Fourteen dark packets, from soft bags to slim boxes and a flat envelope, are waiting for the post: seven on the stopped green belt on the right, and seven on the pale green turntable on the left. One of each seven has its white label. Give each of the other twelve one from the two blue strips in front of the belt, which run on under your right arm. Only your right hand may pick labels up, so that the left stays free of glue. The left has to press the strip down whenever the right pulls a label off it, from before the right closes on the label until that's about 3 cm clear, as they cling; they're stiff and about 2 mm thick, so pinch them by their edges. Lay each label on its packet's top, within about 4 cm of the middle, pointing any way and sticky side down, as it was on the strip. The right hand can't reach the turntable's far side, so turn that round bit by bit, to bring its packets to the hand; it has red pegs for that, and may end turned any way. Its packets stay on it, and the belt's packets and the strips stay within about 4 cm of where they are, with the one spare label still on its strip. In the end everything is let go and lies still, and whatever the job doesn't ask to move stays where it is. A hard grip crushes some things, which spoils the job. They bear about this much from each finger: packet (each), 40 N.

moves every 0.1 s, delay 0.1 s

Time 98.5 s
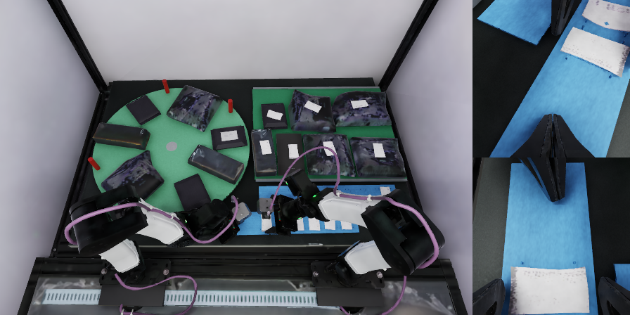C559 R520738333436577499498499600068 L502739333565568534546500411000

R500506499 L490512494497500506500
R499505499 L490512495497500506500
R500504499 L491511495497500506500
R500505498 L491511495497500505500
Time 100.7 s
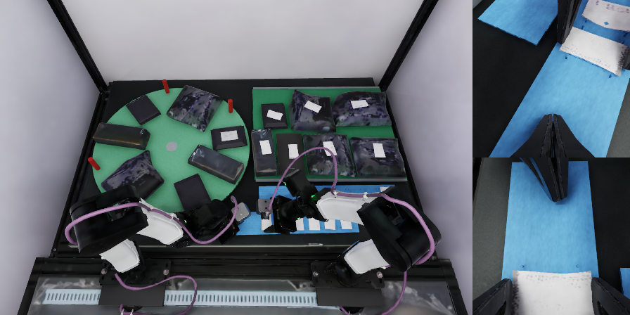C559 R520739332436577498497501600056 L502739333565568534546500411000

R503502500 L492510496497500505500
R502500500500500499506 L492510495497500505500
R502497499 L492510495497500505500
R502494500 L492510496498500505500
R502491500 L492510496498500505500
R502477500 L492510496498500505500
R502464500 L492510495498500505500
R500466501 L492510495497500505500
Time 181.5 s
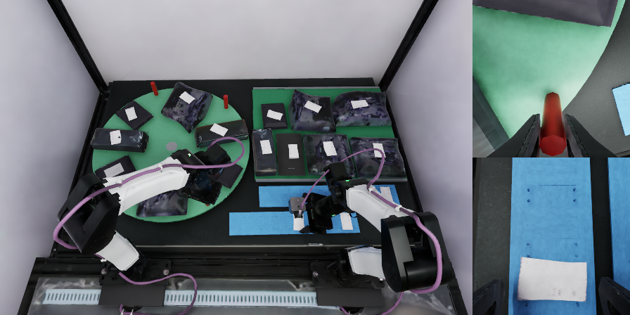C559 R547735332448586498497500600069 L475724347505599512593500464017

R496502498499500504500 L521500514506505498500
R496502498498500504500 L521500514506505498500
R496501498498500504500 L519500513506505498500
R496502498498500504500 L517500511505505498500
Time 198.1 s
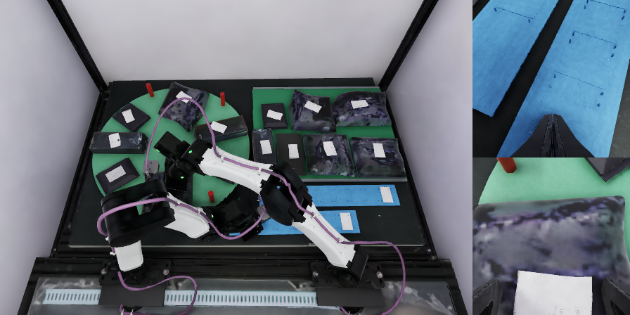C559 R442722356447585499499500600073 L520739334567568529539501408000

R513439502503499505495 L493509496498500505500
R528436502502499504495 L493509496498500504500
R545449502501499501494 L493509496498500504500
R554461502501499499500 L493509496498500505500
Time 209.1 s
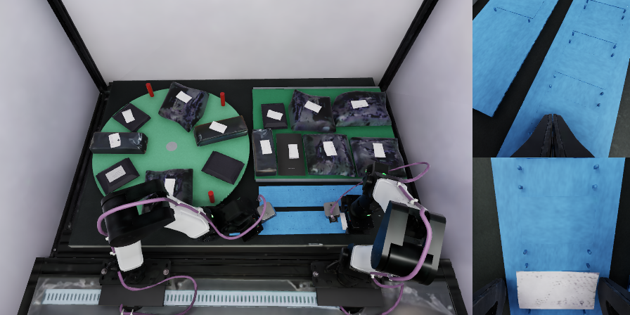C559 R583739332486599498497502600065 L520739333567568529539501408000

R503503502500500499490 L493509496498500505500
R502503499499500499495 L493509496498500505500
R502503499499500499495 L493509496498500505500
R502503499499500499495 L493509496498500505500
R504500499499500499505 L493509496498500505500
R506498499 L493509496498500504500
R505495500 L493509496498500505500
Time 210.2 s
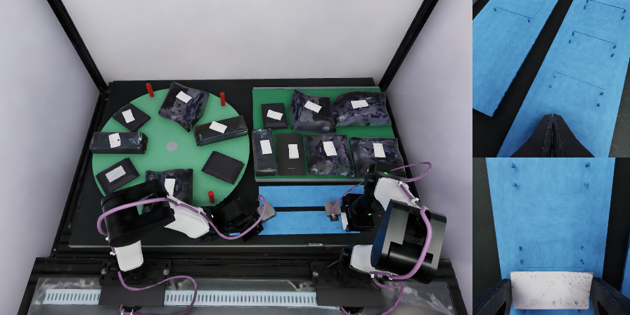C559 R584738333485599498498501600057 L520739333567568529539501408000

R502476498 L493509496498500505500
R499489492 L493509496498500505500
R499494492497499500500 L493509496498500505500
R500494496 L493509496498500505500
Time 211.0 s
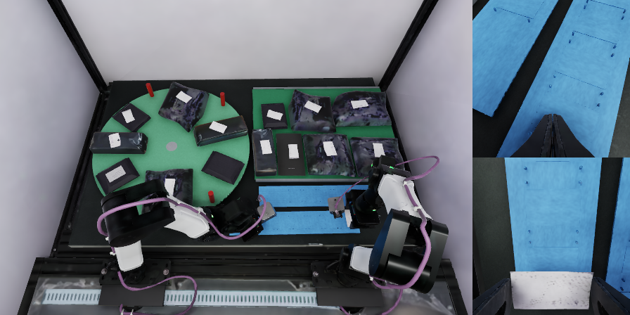C559 R585731333486599498497502600057 L520739333567568529539501408000

R501498501 L493509497498500505500
L493509496498500505500
L493509496498500505500
L493509496498500505500
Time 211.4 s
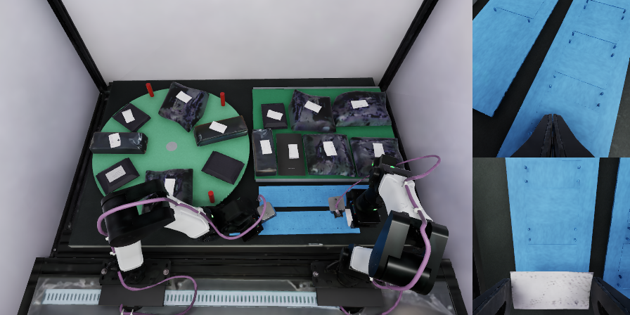C559 R585731333487599498497502600057 L520739333567568529539501408000

L493509496498500505500
R497478503500501500500 L493509496498500505500
R493455505 L493509496498500505500
R485439508500503501500 L493509496498500505500
R475436505498504502500 L493509496498500505500
R463455500494505503500 L493509496498500505500
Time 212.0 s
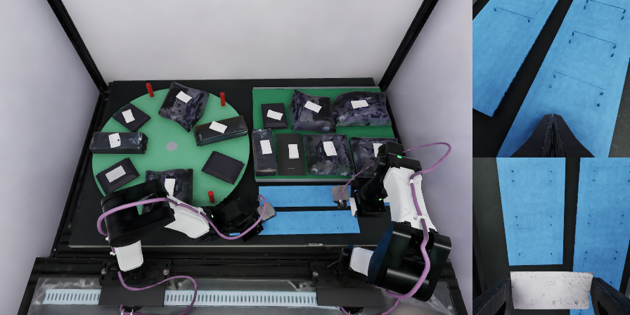C559 R585717338489599504497495600057 L520739333567568529539501408000

R457471500492507504500 L493509496498500505500
R465487498493508504500 L493509496498500505500
R465495504494509503500 L493509496498500505500
R462500510495510503500 L493509496498500505500
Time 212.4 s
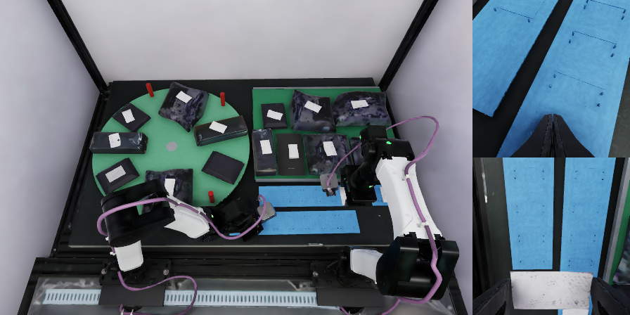C559 R575706340489599503495496600057 L520739333567568529539501408000

R455501517496509503500 L493509496498500505500
R465501515498508503500 L493509496498500505500
R466502518499509503500 L493509496498500505500
R463502521501509503500 L493509496498500505500
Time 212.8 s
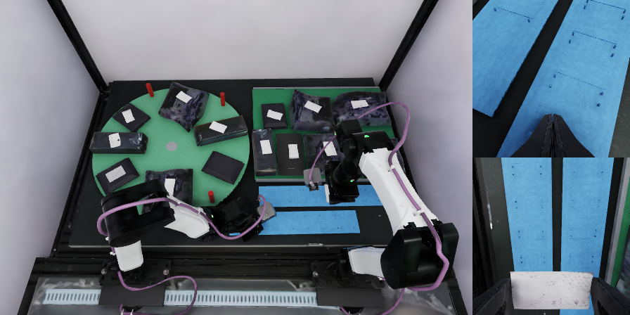C559 R564705342488599498499502600057 L520739333567568529539501408000

R456502525501508503500 L493509496498500505500
R451503527502507503500 L493509496498500505500
R452503528502509503500 L493509496498500505500
R459502524502509503500 L493509496498500505500
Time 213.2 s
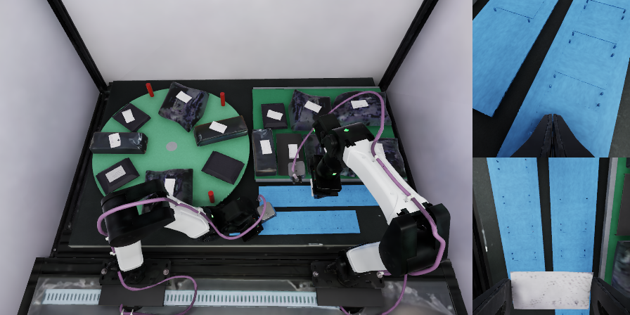C559 R553705347488599498502502600057 L520739333567568529539501408000

R458502524502509503500 L493509496498500505500
R457503524502508503500 L493509496498500505500
R460503522502507502500 L493509496498500505500
R457504523502507502500 L493509496498500505500
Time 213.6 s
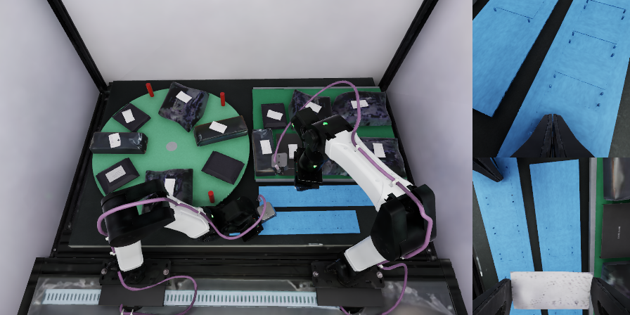C559 R542705353487599499507501600057 L520739333567568529539501408000

R456504523502507502500 L493509496498500505500
R462503521502506502500 L493509496498500505500
R460504522502506502500 L493509496498500505500
R459504521502506502500 L493509496498500505500
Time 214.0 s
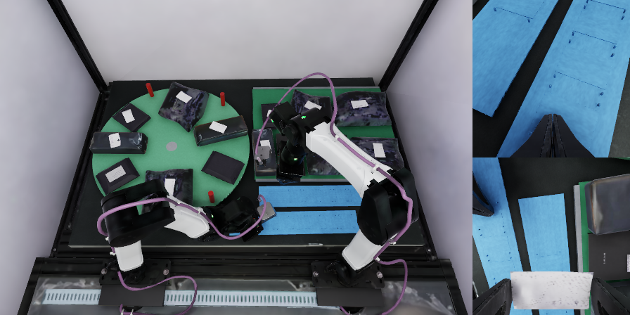C559 R531705358487599500510501600057 L520739333567568529539501408000

R453503524502506502500 L493509496498500505500
R460505518501505501500 L493509496498500505500
R460505518501506501500 L493509496498500505500
R460505517501506501500 L493509496498500505500
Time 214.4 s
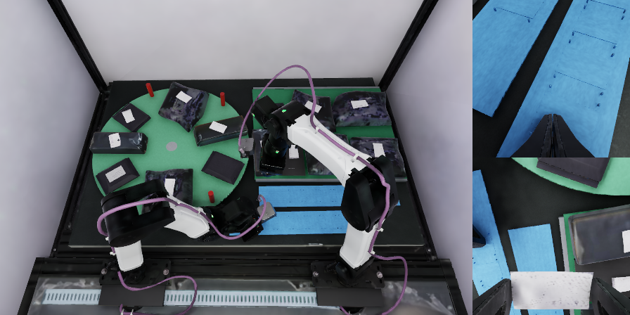C559 R520705365486599502513500599057 L520739333567568529539501408000

R455504519501506501500 L493509496498500505500
R453509518500506501500 L493509496498500505500
R454512517499506500500 L493509496498500505500
R460514513498506499500 L493509496498500505500
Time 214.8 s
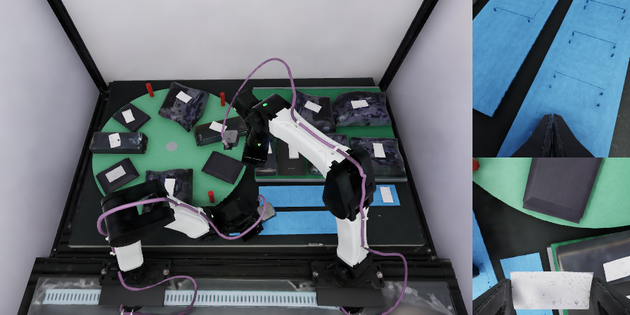C559 R507705371484599505516498599057 L520739333567568529539501408000

R462520512498506499500 L493509496498500505500
R463526510498505499500 L493509496498500505500
R465529510499505499500 L493509496498500505500
R468535509499505499500 L493509496498500505500
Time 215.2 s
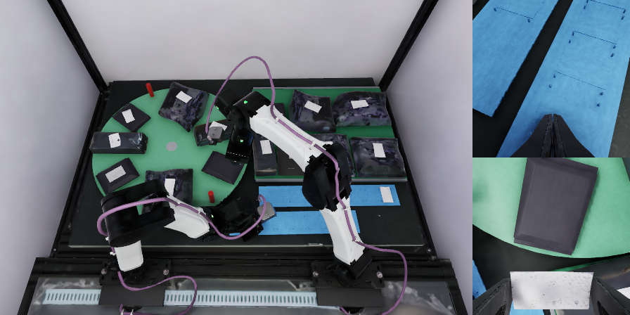C559 R497709376484599504519499598057 L520739333567568529539501408000

R473535506499504499500 L493509496498500505500
R477533506500504500500 L493509496498500505500
R477528508501503501500 L493509496498500505500
R479519507503503502500 L493509497498500505500
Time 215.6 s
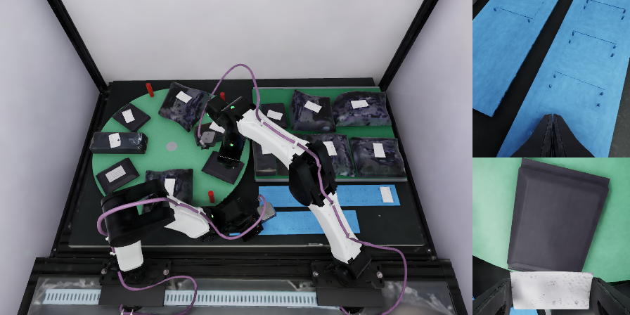C559 R492718377488599501521501598057 L520739333567568529539501408000

R482517505502502502500 L493509496498500505500
R485516503 L493509496498500505500
R487518502501501501500 L493509496498500505500
R488521501 L493509496498500505500
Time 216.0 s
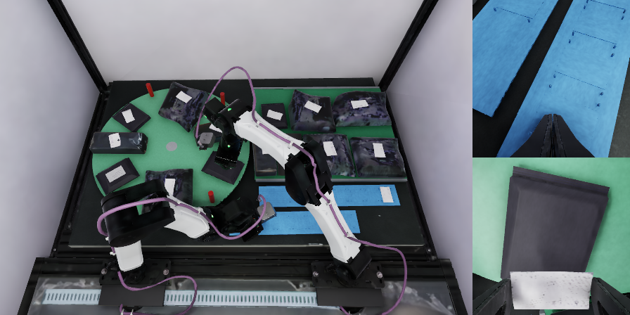C559 R490721379488599502523501597057 L520739333567568529539501408000

R489522500500501500500 L493509496498500505500
R489523499 L493509496498500505500
R490524498499501499500 L493509497498500505500
R491523498 L493509496498500505500
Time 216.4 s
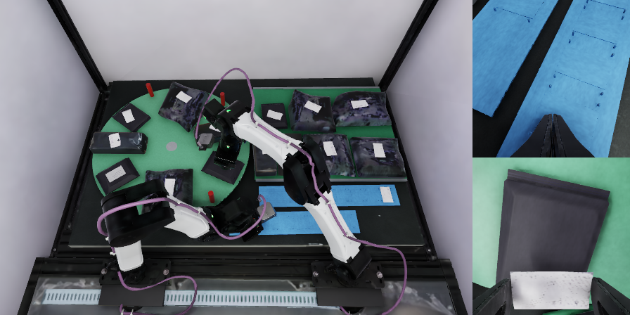C559 R490724380487599502523501597057 L520739333567568529539501408000

R491520498 L493509496498500505500
R490515498 L493509496498500505500
R490511499 L493509496498500505500
R490511499 L493509496498500505500
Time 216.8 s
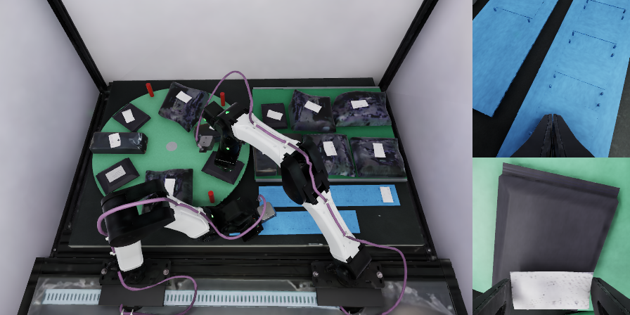C559 R490726379489599501523502597057 L520739333567568529539501408000

R490511499 L493509496498500505500
R491510499 L493509496498500505500
R494508499 L493509496498500505500
R498505499 L493509496498500505500
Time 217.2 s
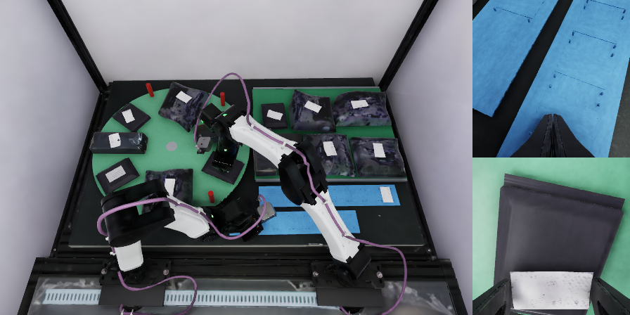C559 R488728379488599501523501597057 L520739333567568529539501408000

R501502500 L493509496498500505500
R502501500 L493509497498500505500
R502500500 L493509496498500505500
L493509496498500505500
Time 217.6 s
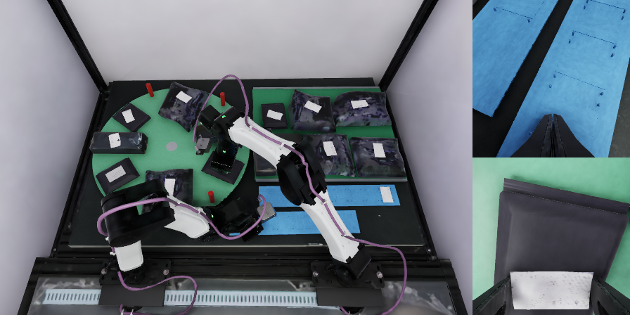C559 R487729379488599502524501597057 L520739333567568529539501408000

L493509496498500505500
L493509496498500505500
L493509496498500505500
L493509496498500505500
R501499500500500500514 L494504497498500505500
R501499500500500500510 L495498497498500505500
R501485499500500500508 L494489497498500505500
R500471499 L493480496498500504500
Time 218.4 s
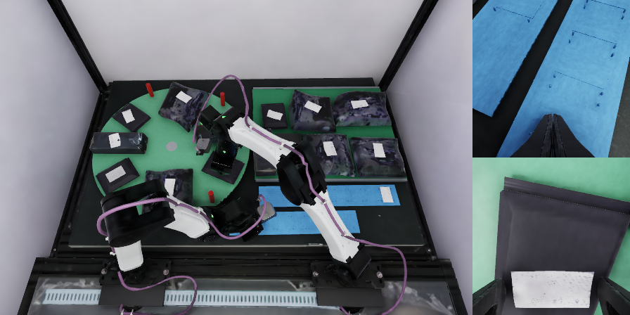C559 R487729379488599501524501597067 L520739333567569528539500408000

R509456495 L492472498499499503500
R517446492 L496462501
R532456483 L498457504504498497500
R541456478 L501452506506497494500
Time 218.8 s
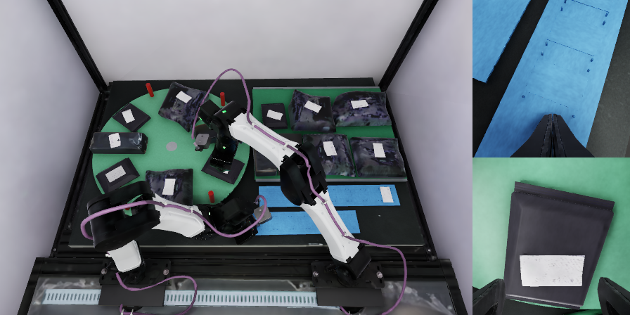C559 R488722378489599501524501597067 L513739329559578521537498407000

R539460482 L507450509508497490500
R535459489503499503500 L509448510508497488500
R529463492503499503500 L509449511509497487500
R528469491502498502500 L509451511509497487500
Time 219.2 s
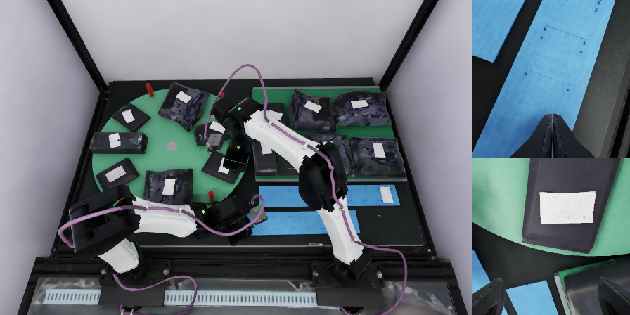C559 R499713372490600500525503597067 L509734327556580520536498407000

R520474494502498502500 L512454512509497487500
R515462495502498502500 L515450513509497487500
R511449496 L516444514509497487500
R509453497 L518446514509497487500
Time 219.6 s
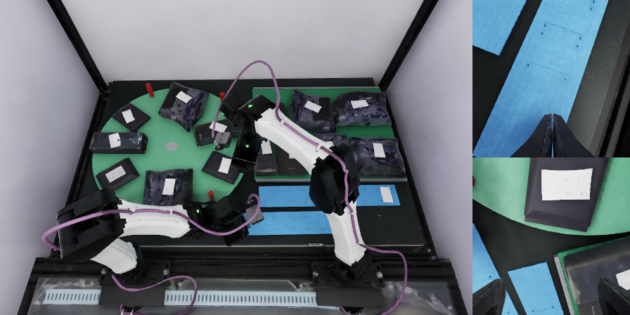C559 R504707370490599501524502597067 L506731326555581519536498407000

R508463498 L523446516509497485500
R510484495 L527450518510497484500
R510491495 L527453518510497484500
R507490498 L528453519510497484500
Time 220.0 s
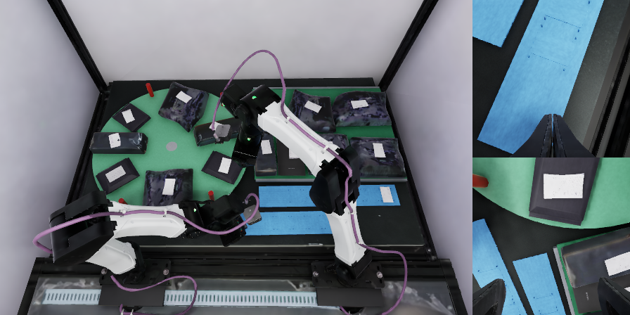C559 R505699370489599502524501597067 L504730325553583518536497407000

R506490499 L529452519511497483500
R505490500 L527455518510497484500
R502490501 L520466514508498487500
R500491500 L512481510506498492500
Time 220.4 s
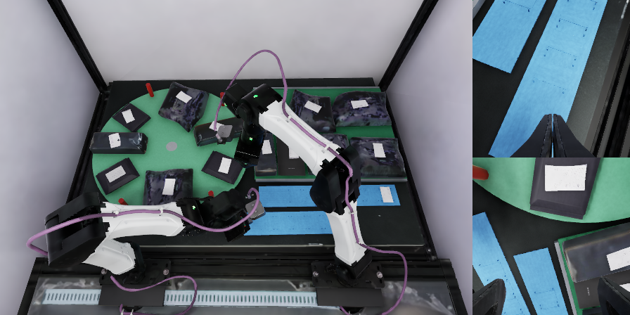C559 R507699370490600500524502597067 L509721327560576523537498407000

R499492500 L507493506503499496500
R499495499 L504498503
R499498500 L502500501
L501502500
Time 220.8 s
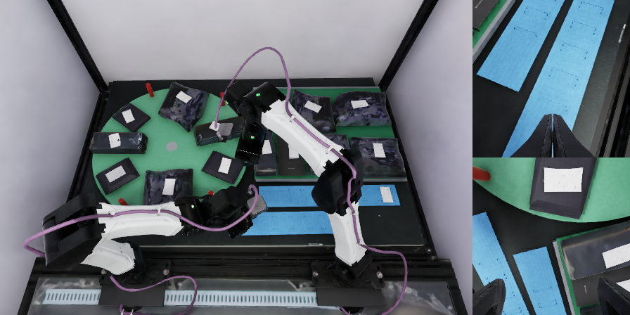C559 R507697370489599502523501597067 L511717329564572527538500408000

R498502500 L500503499
R498502500 L499504499
R498502500 L499504499
R499502500 L499504499
R499502500 L499503499
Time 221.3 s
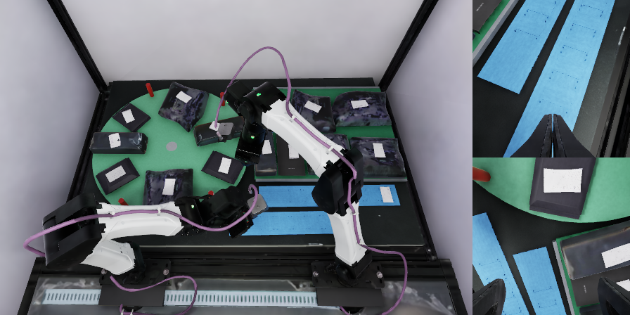C559 R507696370489599502523500597067 L511717329565571527538500408000

R499502500 L499503499
R499502500
R499502500
R499502500
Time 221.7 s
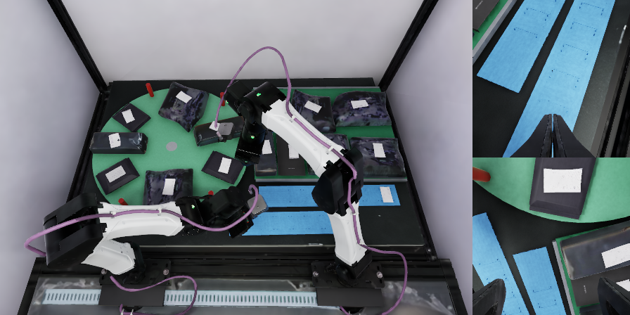C559 R507696370488599502523500597067 L511718329564572527538500408000

R499502500
R499502500
R499502500
R499502500
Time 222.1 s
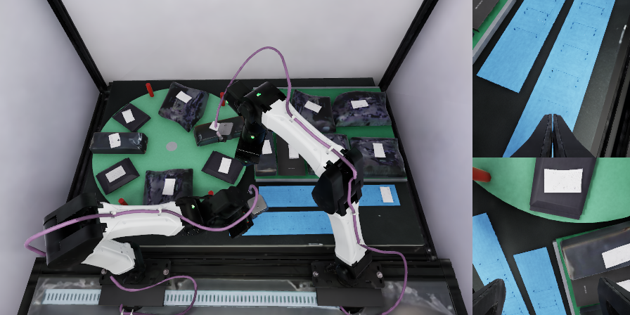C559 R507696370488599502523501597067 L511718329564572527538500408000

R499502500
R499502500
R499502500
R500502500
